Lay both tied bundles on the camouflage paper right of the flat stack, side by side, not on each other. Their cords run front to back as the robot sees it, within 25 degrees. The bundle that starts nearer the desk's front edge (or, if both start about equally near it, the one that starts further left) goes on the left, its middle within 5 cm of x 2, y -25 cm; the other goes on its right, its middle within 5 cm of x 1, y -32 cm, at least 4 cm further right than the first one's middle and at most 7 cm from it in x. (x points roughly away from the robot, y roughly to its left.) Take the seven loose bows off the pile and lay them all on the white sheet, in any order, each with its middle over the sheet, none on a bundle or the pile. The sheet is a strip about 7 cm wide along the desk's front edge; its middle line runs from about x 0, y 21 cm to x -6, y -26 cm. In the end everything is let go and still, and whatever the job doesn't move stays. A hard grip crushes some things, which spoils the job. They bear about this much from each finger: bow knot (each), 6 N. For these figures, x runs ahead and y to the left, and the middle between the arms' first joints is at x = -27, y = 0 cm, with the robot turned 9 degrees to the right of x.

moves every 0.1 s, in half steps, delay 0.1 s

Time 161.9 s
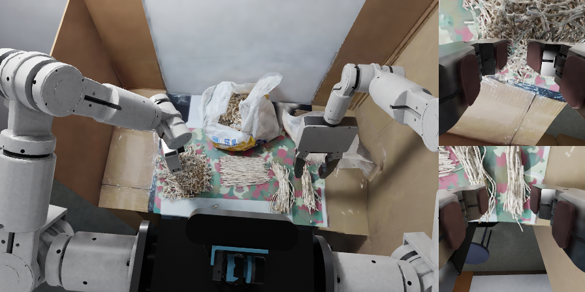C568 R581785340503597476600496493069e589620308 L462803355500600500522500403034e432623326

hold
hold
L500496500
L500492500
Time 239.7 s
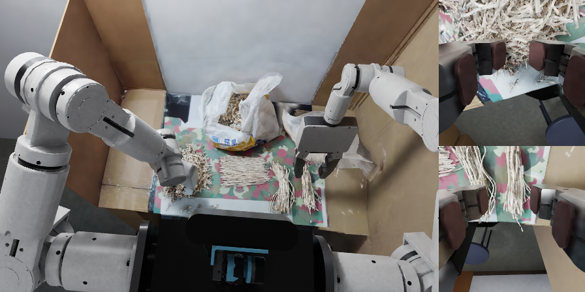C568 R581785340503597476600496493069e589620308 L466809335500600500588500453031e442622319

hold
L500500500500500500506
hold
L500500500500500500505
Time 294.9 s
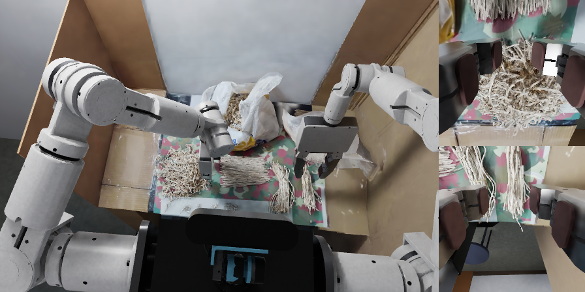C568 R581785340503597476600496493070e589620308 L492805352500600500489500401043e447632327

L500500500500500500508
hold
hold
L500500500500500500508
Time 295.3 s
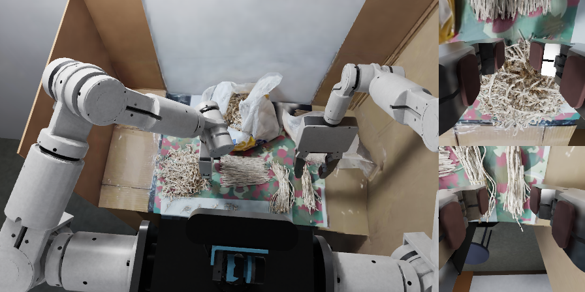C568 R581785340503597476600496493069e589620308 L492805352500600500489500401053e447632327

hold
hold
L500500500500500500506
hold
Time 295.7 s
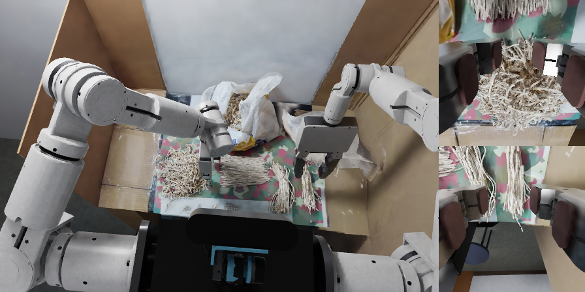C568 R581785340503597476600496493070e589620308 L492805352500600500489500401044e447632327

L500500500500500500506
hold
hold
L500500500500500500508
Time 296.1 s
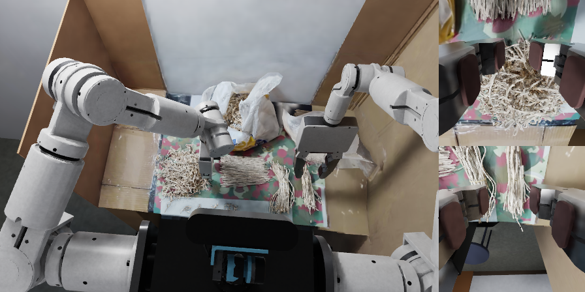C568 R581785340503597476600496493070e589620308 L492805352500600500489500401050e447632327

hold
hold
hold
hold
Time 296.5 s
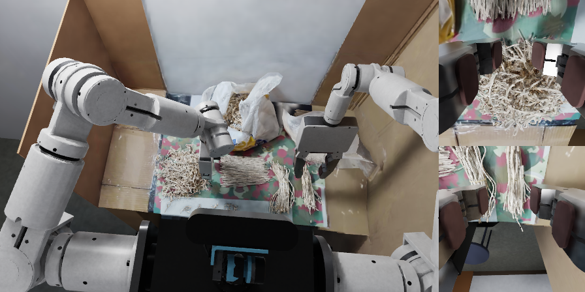C568 R581785340503597476600496493069e589620308 L492805352500600500489500401048e447632327

L500500500500500500507
hold
hold
L500500500500500500509
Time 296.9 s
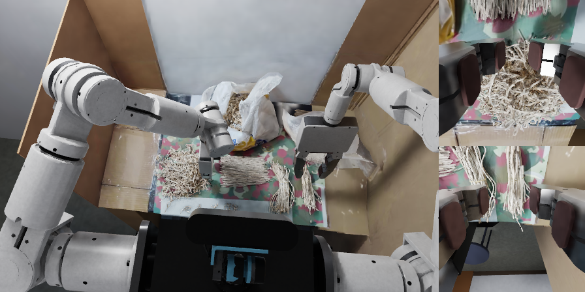C568 R581785340503597476600496493070e589620308 L492805352500600500489500401053e447632327

hold
hold
L500500500500500500507
hold
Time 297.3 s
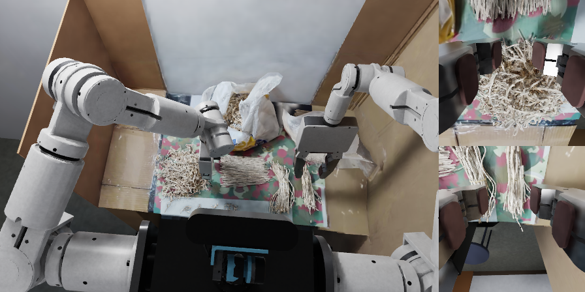C568 R581785340503597476600496493069e589620308 L492805352500600500489500401045e447632327

L500500500500500500505
hold
hold
L500500500500500500508
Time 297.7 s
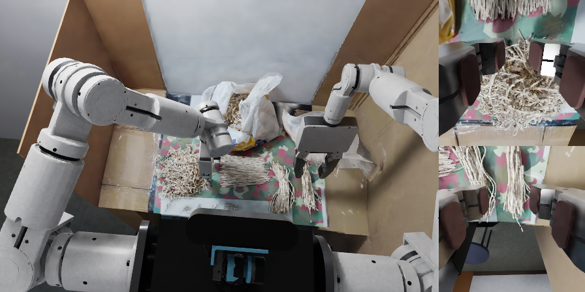C568 R581785340503597476600496493070e589620308 L492805352500600500489500401051e447632327

hold
hold
L500500500500500500508
hold
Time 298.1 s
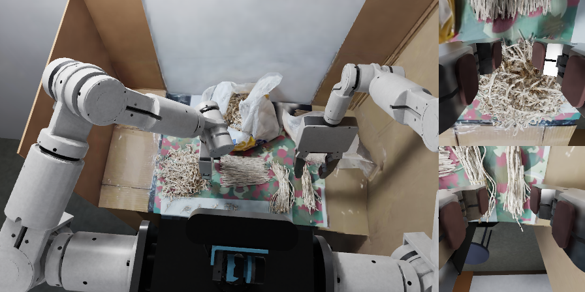C568 R581785340503597476600496493070e589620308 L492805352500600500489500401047e447632327

hold
L500500500500500500505
hold
L500500500500500500507
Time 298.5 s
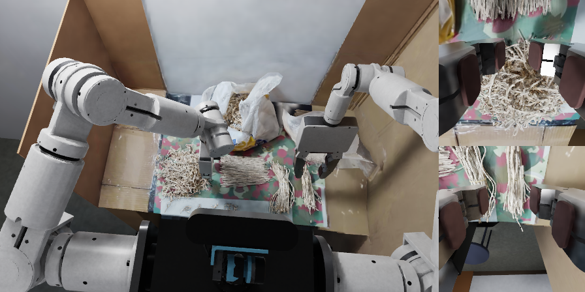C568 R581785340503597476600496493070e589620308 L492805352500600500489500401053e447632327

hold
hold
L500500500500500500509
hold
